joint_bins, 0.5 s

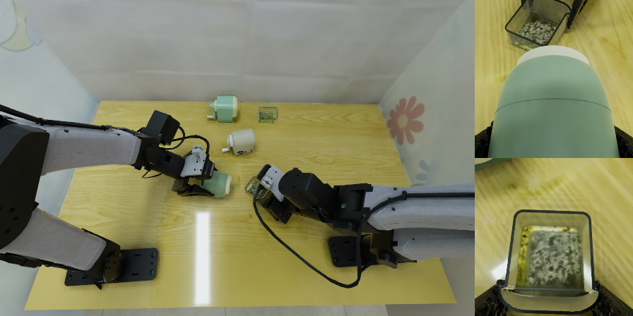R joints 64 74 18 6 9 8, 155 -68 20, 44 48 -76, 77 -63 4, 55. L joints -24 95 38 -19 52 72, 186 76 43, -20 -79 -59, -97 24 1, 62. Camera -36 39 609, 46 -5 -89, -6 -100 3

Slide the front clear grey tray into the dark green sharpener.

107 153 132 146 95 95 131 128 128 128 128 128 129 150
